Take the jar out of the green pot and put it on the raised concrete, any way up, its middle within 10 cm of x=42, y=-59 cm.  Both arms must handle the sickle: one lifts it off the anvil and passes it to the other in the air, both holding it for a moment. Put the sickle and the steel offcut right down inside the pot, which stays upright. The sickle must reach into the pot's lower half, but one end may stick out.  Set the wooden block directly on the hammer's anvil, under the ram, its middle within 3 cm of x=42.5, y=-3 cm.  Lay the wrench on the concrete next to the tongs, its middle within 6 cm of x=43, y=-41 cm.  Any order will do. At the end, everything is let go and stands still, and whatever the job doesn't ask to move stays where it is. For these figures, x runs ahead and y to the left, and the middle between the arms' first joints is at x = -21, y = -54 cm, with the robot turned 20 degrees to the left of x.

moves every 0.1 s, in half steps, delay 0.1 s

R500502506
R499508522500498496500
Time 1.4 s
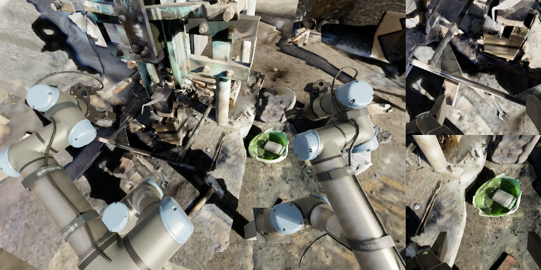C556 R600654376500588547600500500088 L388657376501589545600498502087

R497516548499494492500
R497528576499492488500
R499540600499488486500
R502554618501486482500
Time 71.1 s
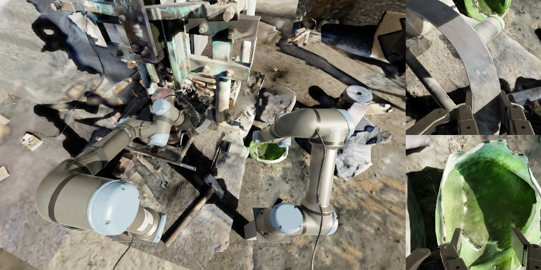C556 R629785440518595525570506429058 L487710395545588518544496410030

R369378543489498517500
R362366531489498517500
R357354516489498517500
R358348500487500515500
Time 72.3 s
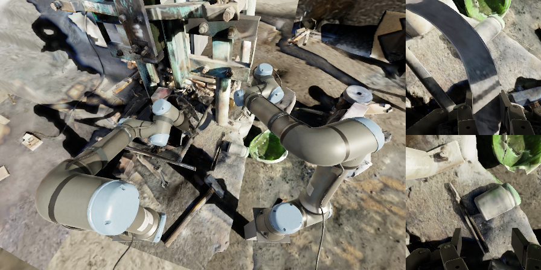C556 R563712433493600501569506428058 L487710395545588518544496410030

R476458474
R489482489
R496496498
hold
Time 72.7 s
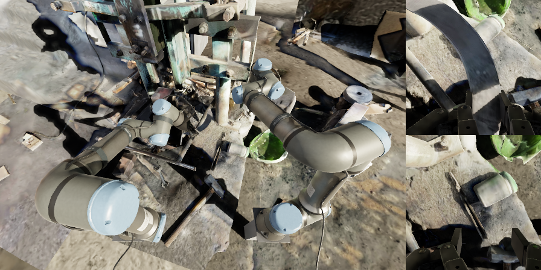C556 R559704428492600499569505428058 L487710395545588518544496410030

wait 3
R466498496494496504500
R381496482483482509500
R280490455469464516500
R222486423461454517500
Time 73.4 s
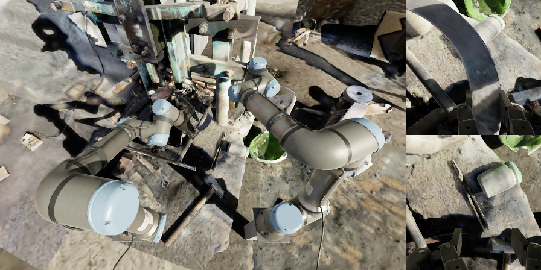C556 R546703426488599492574503433058 L487710395545588518544496410030

R237482406461458515500
R316486422471470510500
R415494462486486505500
R481502491
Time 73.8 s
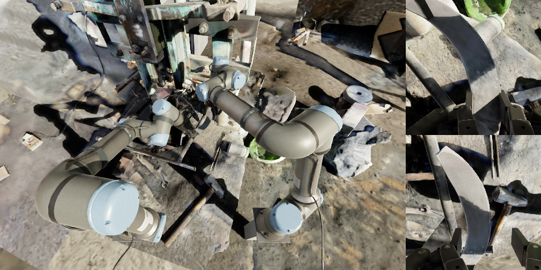C556 R504700412485594468588498452058 L487710395545588518544496410030

hold
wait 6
R500502498
R498504498
R496512496
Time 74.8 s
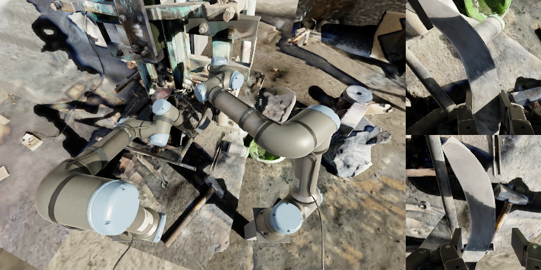C556 R503701411485593467588498452058 L487710395545588518544496410030

R496518494502500498500
R498516494
R498514494
R498512494500500498500
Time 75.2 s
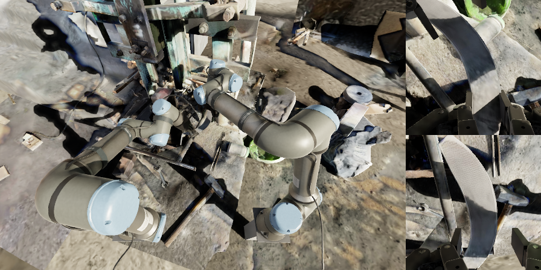C556 R503704411486594468588497452058 L487710395545588518544496410030

R495514492
R498512494
R498514494500500498500
R498514496
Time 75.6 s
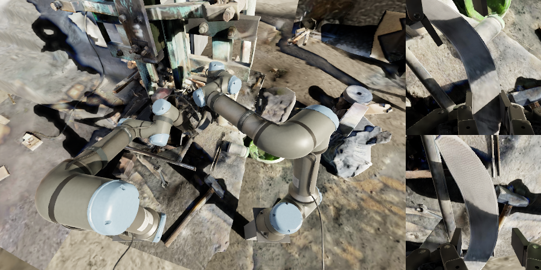C556 R502706410487594468588496452058 L487710395545588518544496410030

R498510496
R498510496
R498510496
R498510496
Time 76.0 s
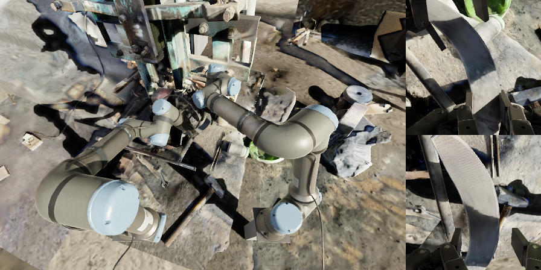C556 R502708409487594468588495453058 L487710395545588518544496410030

R498508496
R498508496
R498506498
R498504498
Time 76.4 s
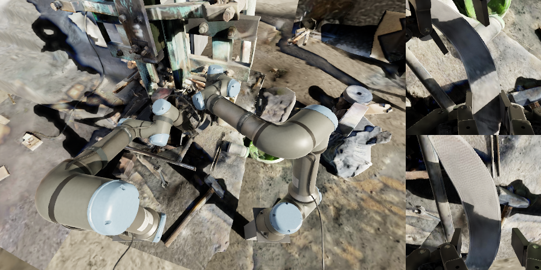C556 R502710408488594468588495453058 L487710395545588518544496410030

R498504498
R498506498
R498506498
R498506496
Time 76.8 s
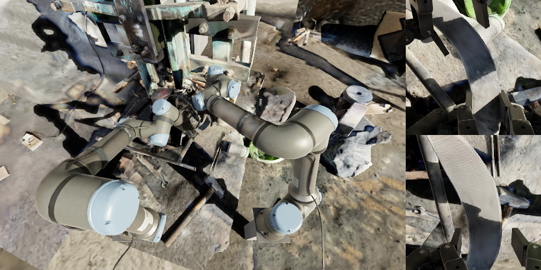C556 R502711408487594468588496453058 L487710395545588518544496410030

R498506496
R500504498
R498504498
R498504498
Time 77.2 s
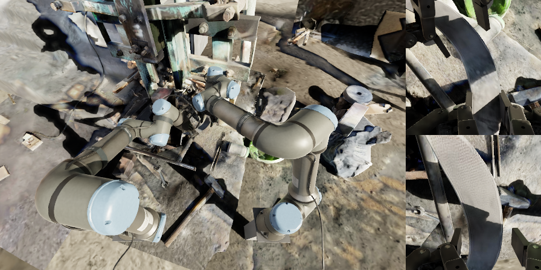C556 R501712408488594468588495453058 L487710395545588518544496410030

R498506498
R500504498
hold
hold
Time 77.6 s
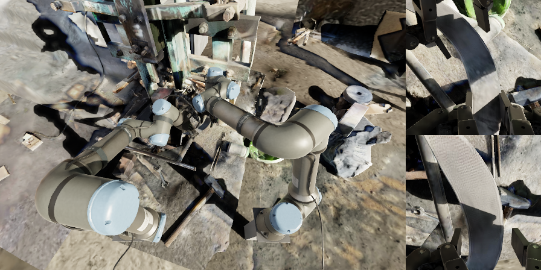C556 R501713408488594468588495453058 L487710395545588518544496410030

R498500500500498500460
R498498500500498500460
R498498500500500500460
R500500500500500500460
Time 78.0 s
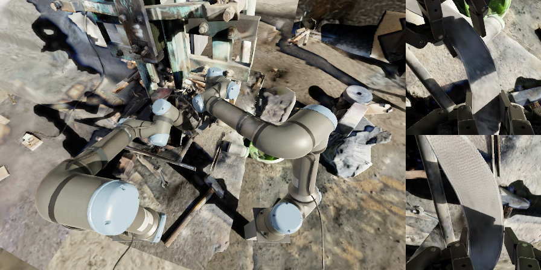C556 R501712407488594468588495453037 L487710395545588518543496410030

R500500500500500500469
R502500500500500500469
R502500500500500498469
hold
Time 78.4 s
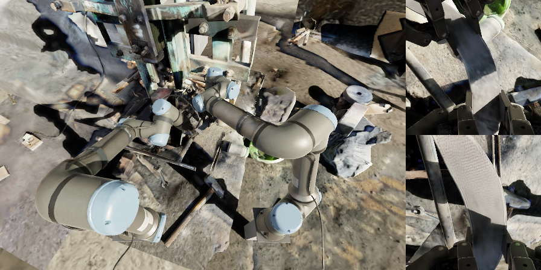C556 R501712408487594468588496453032 L487710395545588518543496410030

hold
hold
hold
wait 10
L500500500500500500531
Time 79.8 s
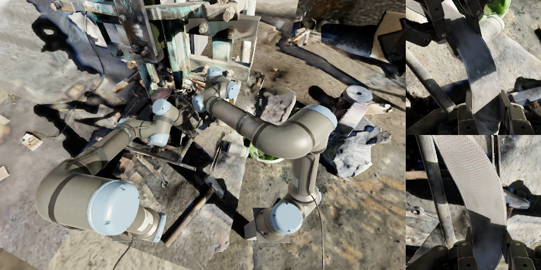C556 R501712408488594468588495453032 L487710395545588518543496410030

L500500500500500500531
L500500500500500500531
L500500500500500500523
L498496500500500500513
